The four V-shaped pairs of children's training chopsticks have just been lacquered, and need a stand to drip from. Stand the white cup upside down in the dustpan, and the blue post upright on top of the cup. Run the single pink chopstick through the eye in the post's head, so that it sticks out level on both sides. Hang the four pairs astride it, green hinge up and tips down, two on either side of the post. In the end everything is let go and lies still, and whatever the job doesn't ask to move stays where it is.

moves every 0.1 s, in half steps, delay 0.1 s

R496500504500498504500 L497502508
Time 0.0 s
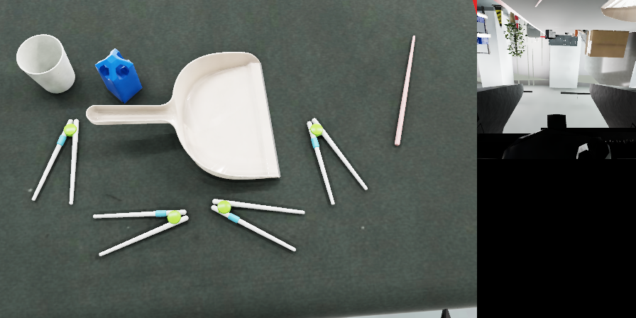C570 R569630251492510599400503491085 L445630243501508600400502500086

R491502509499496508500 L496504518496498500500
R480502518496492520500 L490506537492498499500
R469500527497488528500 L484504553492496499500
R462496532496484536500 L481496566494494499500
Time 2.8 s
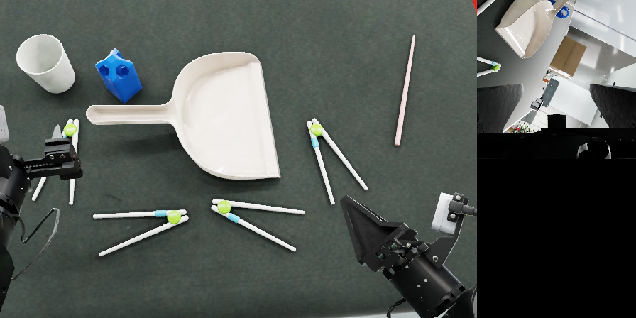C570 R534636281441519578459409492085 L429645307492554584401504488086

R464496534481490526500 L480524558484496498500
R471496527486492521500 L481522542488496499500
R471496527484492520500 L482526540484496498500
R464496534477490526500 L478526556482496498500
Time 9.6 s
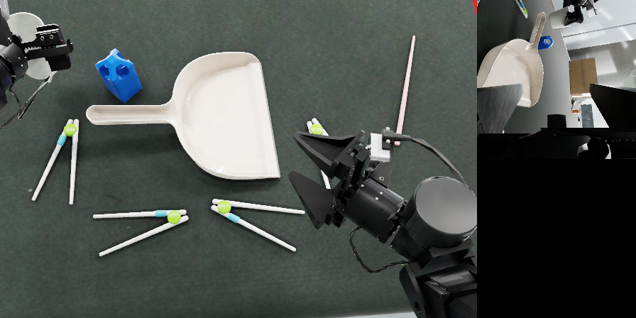C570 R517635296423519561498404527085 L424646340492568573402509481073

L563464473518492464490
L567464477518492460490
L567462477519492458490
L565464475519494458490
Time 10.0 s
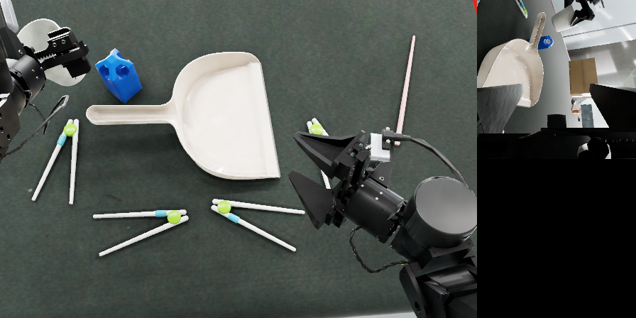C570 R517635296423519561498404527085 L438641334503563578408533478073

L567466475517494458490
L567468475515496457490
L567470475515496455490
L567474475513498455490
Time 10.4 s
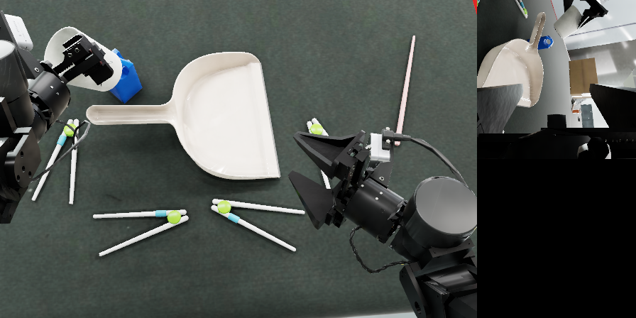C570 R517635296423519561498404527085 L452638329516554583422558477073

L567478473511500457490
L567482473509500457490
L567484473507502454490
L568488471505504454490
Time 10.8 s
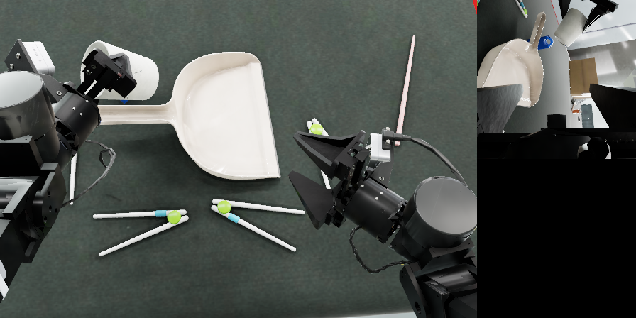C570 R517635296423519561498404527085 L466636323529545585441578479073

L568490471505504456490
L568492471505504456490
L568496471503506456490
L568498471501508456490
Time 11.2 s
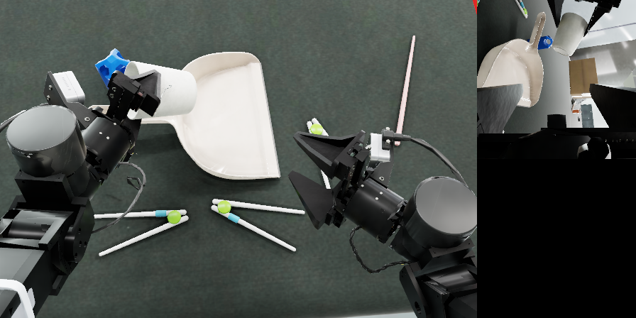C570 R517635296423519561498404527085 L480636317542535584464591480073

L568500471499510456490
L564504471496510459490
L555508474496510465490
L542504480497508472490
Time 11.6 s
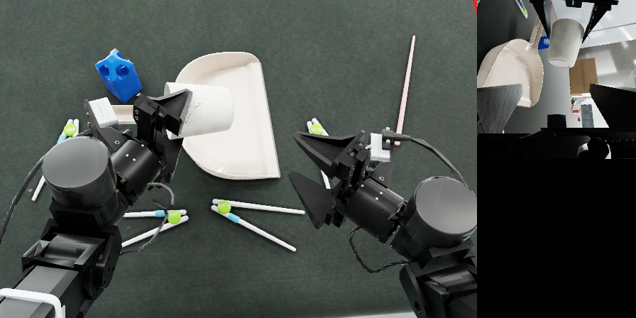C570 R517635296423519561498404527085 L492637311555526580487597478073

L534502484498506478490
L528500487498506482490
L525500489500506486490
L519500490499504488490
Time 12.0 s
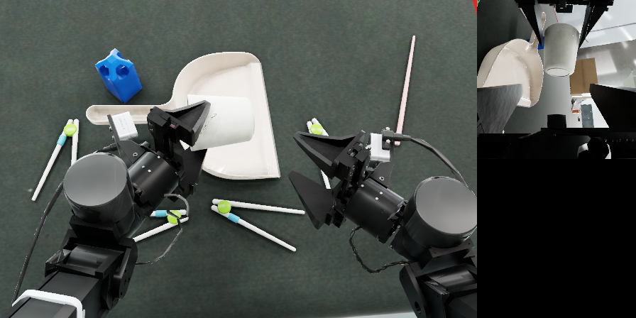C570 R517635296423519561498404527085 L498638308560521577498597475073

L517500490499504490490
L513498493501504492490
L513500493501504494490
L513500491499504494490
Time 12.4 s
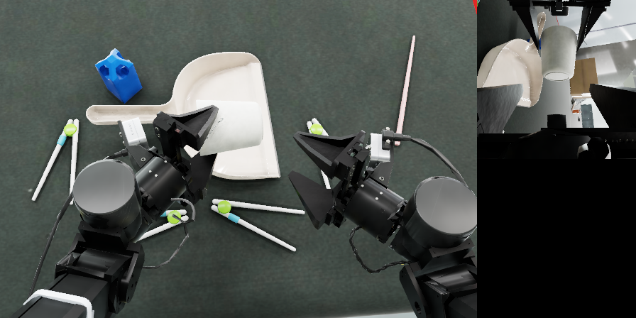C570 R517635296423519561498404527085 L500639307562518576503597474073

L513500489499504492490
L509498493501504494490
L504496496
L502496498
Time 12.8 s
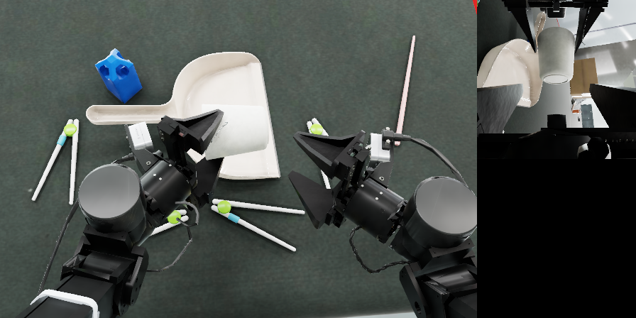C570 R517635296423519561498404527085 L502639306564517575506596473073

L500496498
L502496498
L500496498
hold
hold
